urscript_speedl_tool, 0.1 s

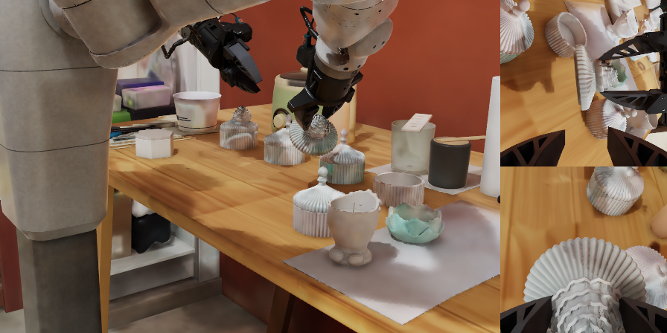R 122 239 1124, -13 74 66, 82 -30 50, 42. L 12 183 1221, 63 54 -56, 4 -74 -67, 38. Camera 377, 0 27 96, 100 -1 0

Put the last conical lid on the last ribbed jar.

speedl(in_tool([-0.197, 0.130, -0.025, 0.51, -1.27, 0.50]), a=5) # right
rq_move(255) # right
speedl(in_tool([0.007, 0.003, -0.014, 0.00, 0.03, 0.00]), a=5) # left
rq_move(144) # left
